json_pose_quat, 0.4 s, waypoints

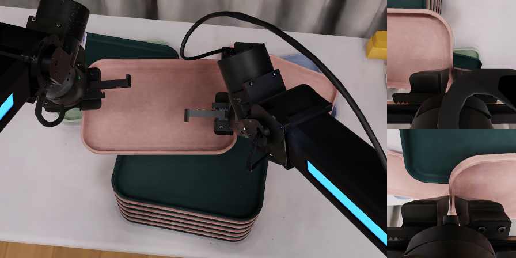R 381 -80 184, 50 11 -86, -4 99 10, 6. L 400 152 184, 32 -9 -94, -4 99 -11, 6. Camera 0 1 898, 44 -2 -90, 1 -100 3
{"right": {"position": [0.381, -0.080, 0.184], "rotation": [0.262, -0.004, 0.964, 0.055], "gripper": 0.006}, "left": {"position": [0.400, 0.152, 0.184], "rotation": [0.162, -0.027, 0.985, -0.051], "gripper": 0.006}}

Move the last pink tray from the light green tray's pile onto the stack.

{"right": {"position": [0.296, -0.124, 0.177], "rotation": [0.279, 0.087, 0.956, 0.024], "gripper": 0.000}, "left": {"position": [0.358, 0.101, 0.175], "rotation": [0.172, 0.066, 0.981, -0.065], "gripper": 0.000}}
